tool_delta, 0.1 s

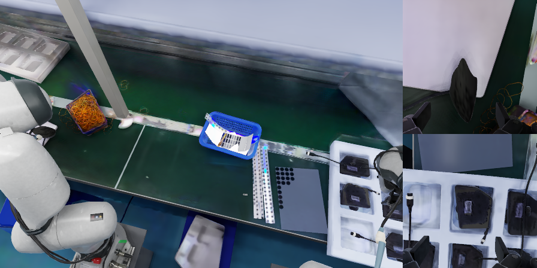R 621 875 257, 0 100 1, 18 -1 98, 89. L -730 970 574, 4 98 20, 14 -21 97, 89. Camera 1076, 0 88 48, 100 0 0

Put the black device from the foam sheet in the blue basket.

L501498525500501498499
